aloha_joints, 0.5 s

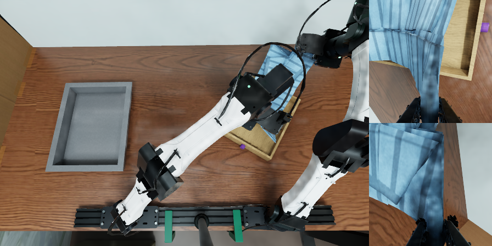R joints -15 126 134 -67 -4 -92, 514 -386 238, 51 -7 -86, 83 -21 51, 11. L joints -54 128 135 -76 -3 71, 313 -149 209, 25 -25 -93, -79 50 -35, 12. Camera 64 35 799, 35 3 -94, 1 -100 -3
[-0.935, 2.242, 2.356, -1.327, -0.047, 1.238, 0.13, -0.259, 2.195, 2.331, -1.168, -0.077, -1.608, 0.13]

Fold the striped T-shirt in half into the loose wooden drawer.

[-0.899, 2.432, 2.369, -1.303, 0.023, 1.265, 0.00, -0.259, 2.055, 2.100, -0.920, -0.008, -1.627, 0.00]
